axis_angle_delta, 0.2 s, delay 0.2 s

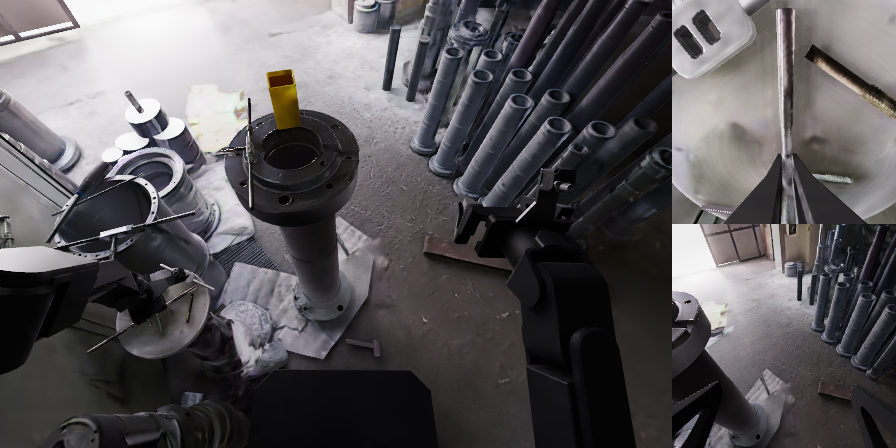R 481 -220 400, 93 2 -37, 0 -100 -4, 99. L 415 475 15, 3 2 -100, -80 -60 -4, 8. Base. Camera 217 23 784, 50 0 -86, 1 -100 0

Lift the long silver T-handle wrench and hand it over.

left position: 0.5 -0.5 0.5; rotation: 0.08 0.41 -0.91 0.7; gripper: 0.0
